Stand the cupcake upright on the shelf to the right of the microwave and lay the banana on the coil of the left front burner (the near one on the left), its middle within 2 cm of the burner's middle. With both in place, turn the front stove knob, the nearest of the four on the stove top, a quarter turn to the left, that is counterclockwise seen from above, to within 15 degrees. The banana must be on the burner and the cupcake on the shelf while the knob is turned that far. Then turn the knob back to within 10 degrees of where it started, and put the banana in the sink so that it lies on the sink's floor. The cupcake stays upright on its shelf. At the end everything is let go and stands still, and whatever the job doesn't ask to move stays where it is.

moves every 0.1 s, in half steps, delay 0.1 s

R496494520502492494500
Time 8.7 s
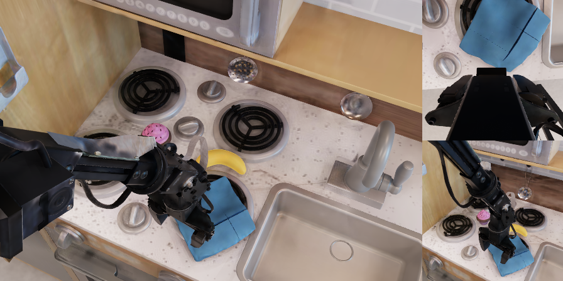C554 R490657320496600509416492554050

R493488538507486491500
R484478573520476478500
R479470603533472467500
R469472624547474466500
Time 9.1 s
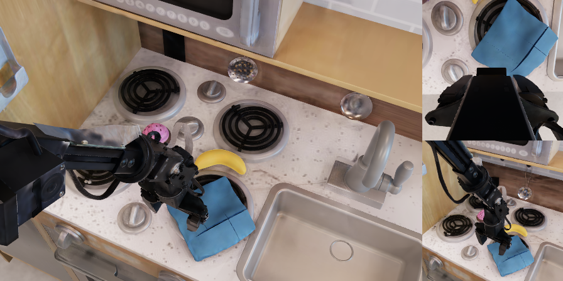C554 R488655328504599516411497545050

R462476635557476469500
R461490627548484480500
R460504617539488491500
R468520594520488498500
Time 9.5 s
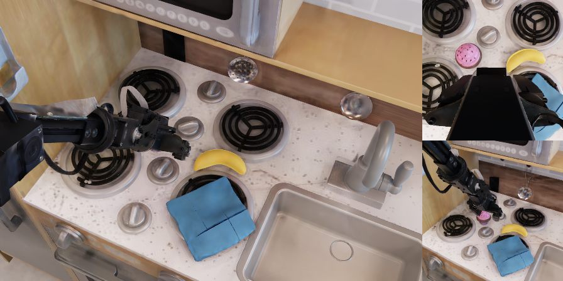C554 R483650354518584551406501533050

R476526574504490500500
R485524553500492500500
R491522537
R494514518
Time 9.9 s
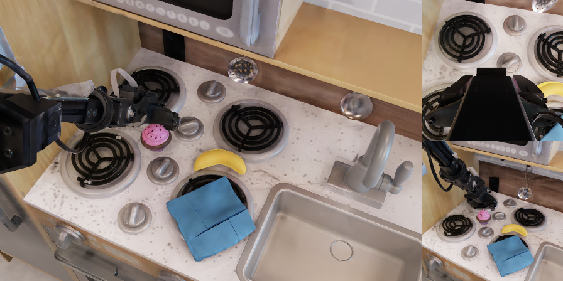C554 R479653368516580557404500527050

R499504508
hold
hold
hold
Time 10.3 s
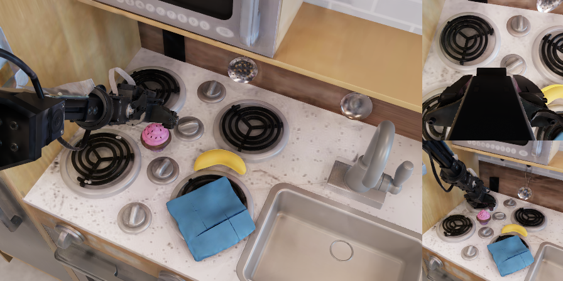C554 R478655369515581557404499527050

hold
hold
hold
hold
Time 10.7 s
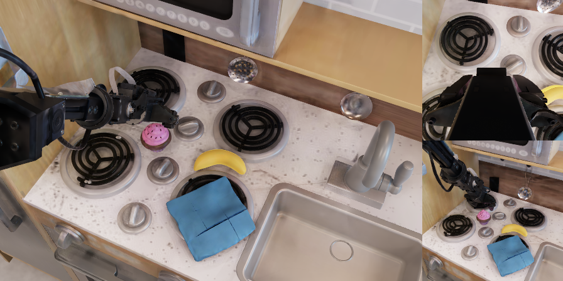C554 R478655369515581557404499527050

R504514500
R502526504
R502534502
R502534502
R502526502
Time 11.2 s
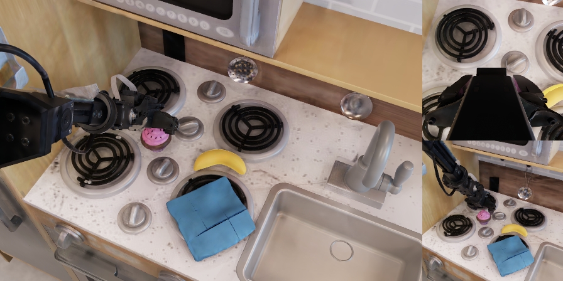C554 R478660370515582556404499527050

R502524502
R504512502
R502504502
R504500500502500500494
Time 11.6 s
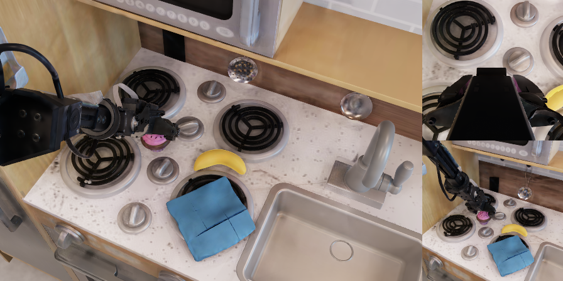C554 R478663370515582556404499526050

R504500500502500500494
R502500500500500500488
R502500500500500500488
R500502498500500500488
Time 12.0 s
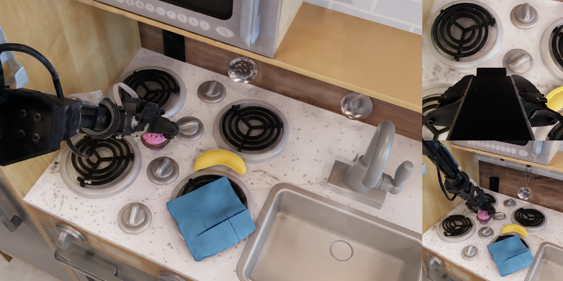C554 R478663370515581557404499526044

R500502498500500500488
R500500500500500500494
R500500500500500500494
R500500500500500500494
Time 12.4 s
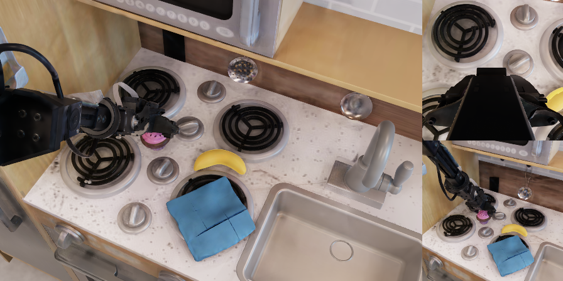C554 R478663371515581557404499526042

R500500500500500500504
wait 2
R500478496
R501456490
R516420475500506500500
R531384470504510498500
R554366460504516498500
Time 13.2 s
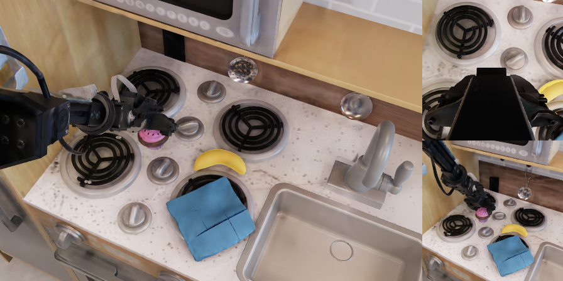C554 R478655367515582555404499528042

R570368452504522498500
R581370447506526499500
R585376443504528498500
R587380439504530498500
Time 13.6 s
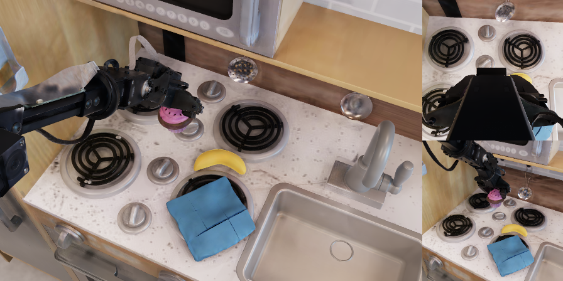C554 R491632358523582552409499541042

R592382437504530498500
R595378442506532497500
R595380444506532497500
R604392459506530497500
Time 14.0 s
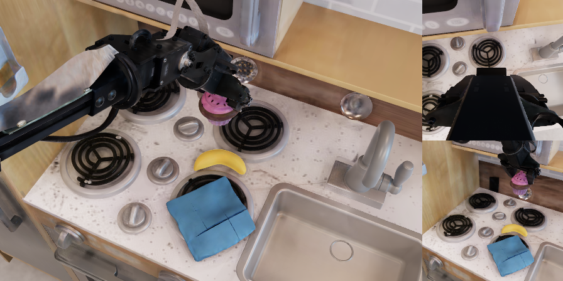C554 R507612346532583546418499557042

R613402473504528496500
R616438510504522498500
R613478542502516500500
R597512558500508502500
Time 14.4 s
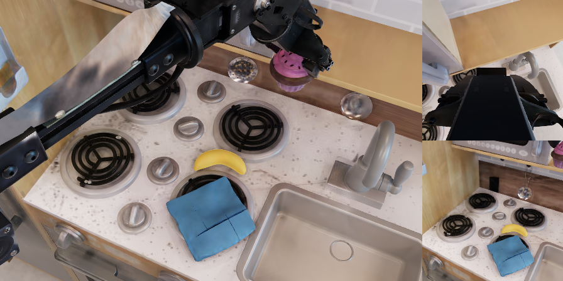C554 R528594345541580543428499570042

R583522561
R560528545
R541532534
R521530516
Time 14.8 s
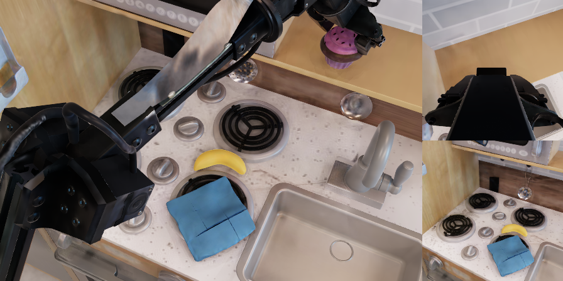C554 R542599356541581542430498572042

R509526507
R504512498
hold
R500496498500502500514
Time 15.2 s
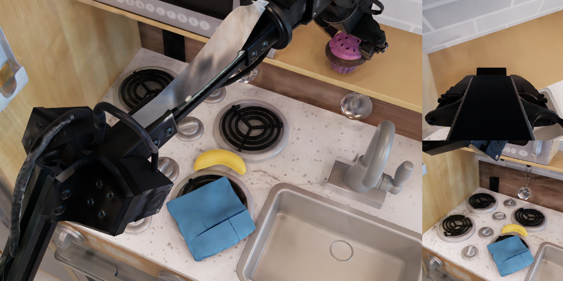C554 R544602358542581542430498572042

R500496498500502500508
R500496498500500500506
R500496498
R502496496
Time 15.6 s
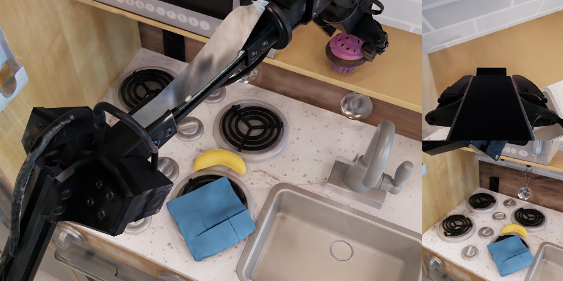C554 R544602358542581542430498572049

hold
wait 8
R498484498
R494468496
R482470480
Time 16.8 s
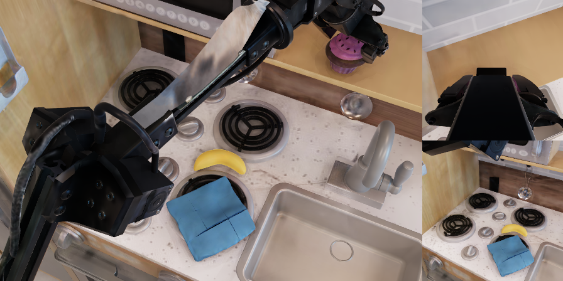C554 R544602357541582541431498572049

R467478467
R442484445
R430488430
R419514441502498498494
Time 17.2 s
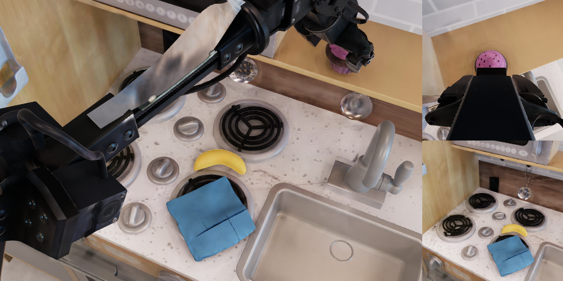C554 R536600349540582540430499572049

R417536459502494498494
R419572487505506514495
R419596511508522529500
R431598528507532535500
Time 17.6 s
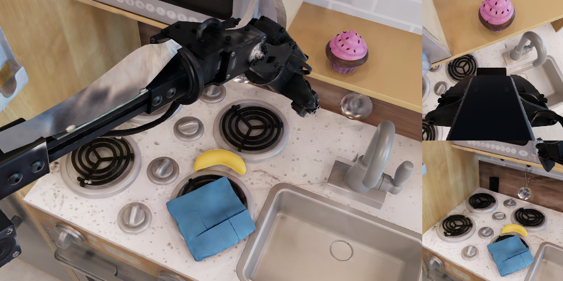C554 R522610341538583540434493575043

R441594533503534536500
R451594534501538536500
R453596532499540534500
R455596534497540532500
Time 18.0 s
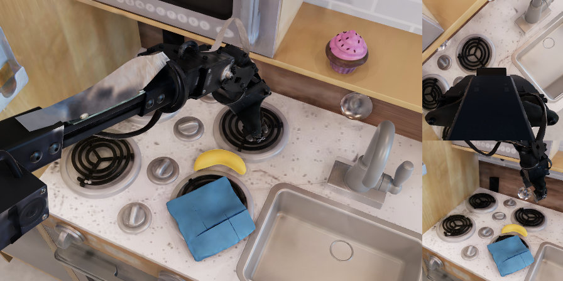C554 R512627345527590535462477590043

R457598536495542530500
R465602537494542528500
R471600540494538524500
R483594535493526515500
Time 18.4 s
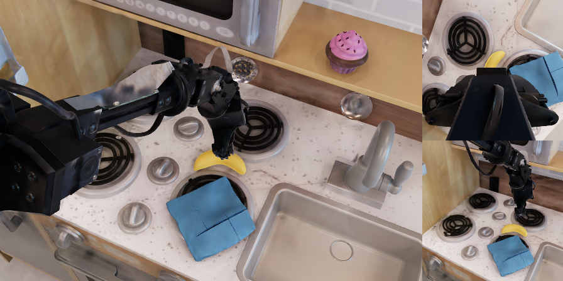C554 R505646351518595525497475597043

R491584529495516510500
R496562524498508504500
R496544518
R497522514
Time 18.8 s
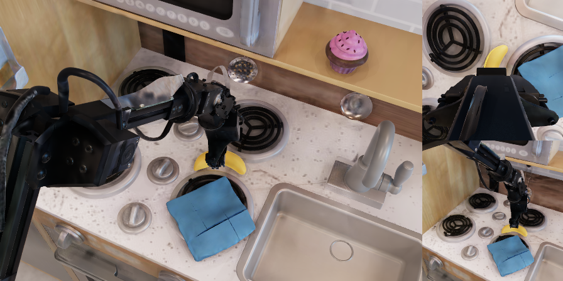C554 R503660355514597520509479597043

R497508508
R498500506
R498500506
R498502506
R498502506
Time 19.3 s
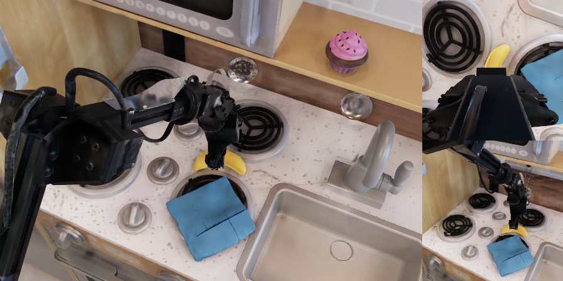C554 R503662356513597520510479597043

R498500504
hold
hold
hold
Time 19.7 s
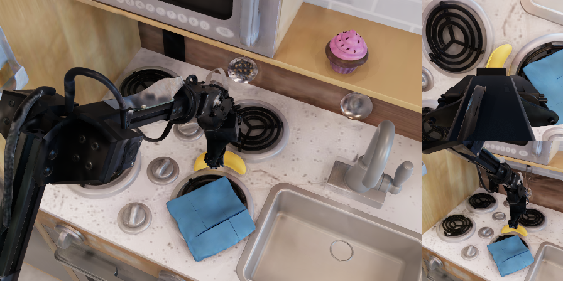C554 R503662356514597521510478597043

hold
R502514502
R501526506
R502532504
R501530506
R502526504
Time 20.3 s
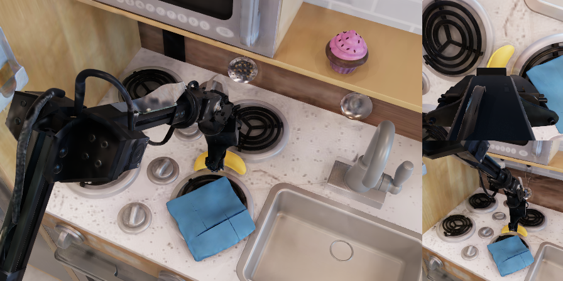C554 R503666357514597521510478597043

R502522504
R500514502
R502506500
R500502498500500502460
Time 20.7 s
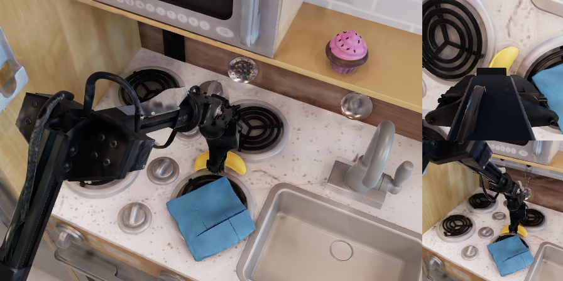C554 R504669358514597521510478597043

R500502498500500502460
R502502500500500500471
R502498502502500498476
R502498502502500500476
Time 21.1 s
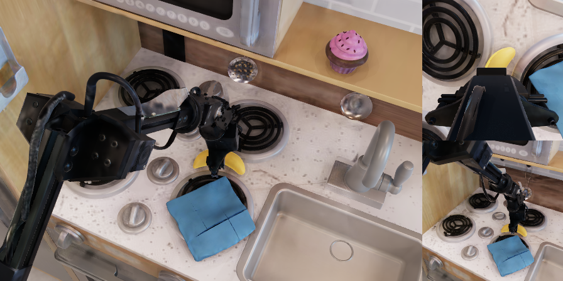C554 R503670358513597519510479597024

R502500502502500500477
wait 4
R494480498
R487464493500498500490
R451452486498490500490
R417436489498480500490
R378454492498470502490
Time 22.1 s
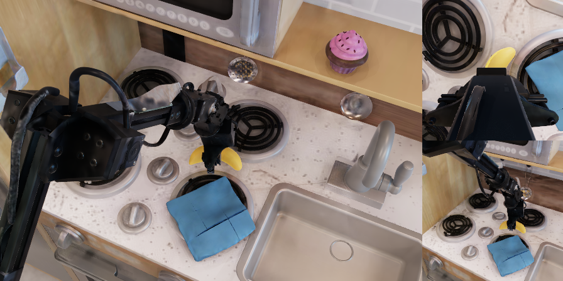C554 R499664357514597522507477597024

R360470496498464502490
R354488494496462502490
R354494496496460502490
R370504493496464502490
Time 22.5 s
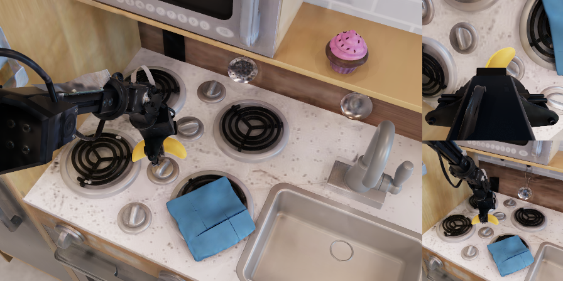C554 R475660357509597525485477596024

R386510492496468502490
R416520491496476502490
R439526491496482500490
R465530489494490499490
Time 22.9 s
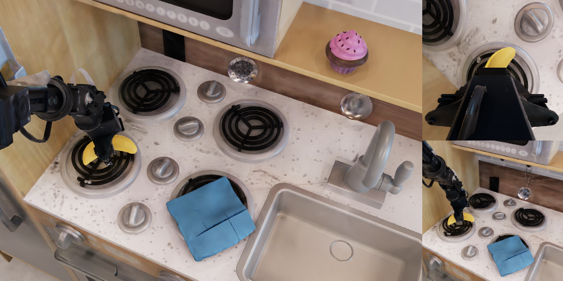C554 R457661358504596528467475591024

R483530487494496501490
R493520485494498501490
R497510488494500499490
R497504488494500499522
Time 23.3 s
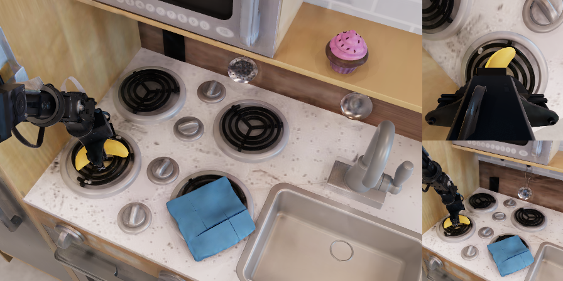C554 R454665358503596528465475590024

R497504488494500501522
R497504488494500501518
R499504488494500499500
R499502492
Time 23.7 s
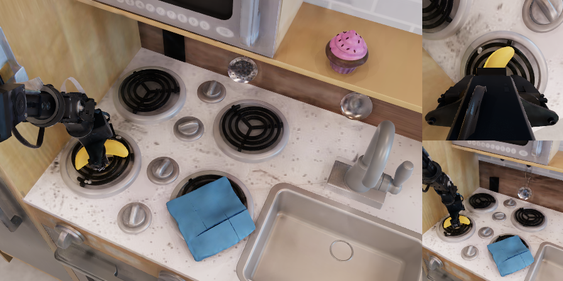C554 R454665358503596528464475590044

R497502494
R498502496
hold
hold
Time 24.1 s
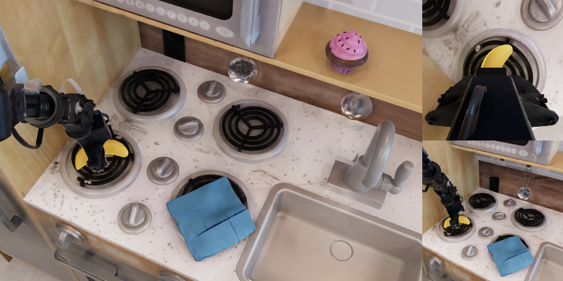C554 R453665357503596527464476590044

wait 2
R500480500
R500462500498498500500
R502454500496484496500
R504448502499472494500
